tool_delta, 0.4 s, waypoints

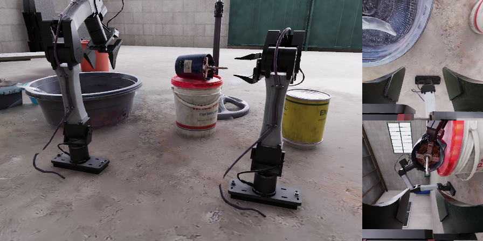R 221 167 1058, -81 -1 58, -2 100 -1, 59. L -316 172 1119, 13 89 44, 96 -1 -27, 87. Camera 486, 0 35 94, 100 0 0

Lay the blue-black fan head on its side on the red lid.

done
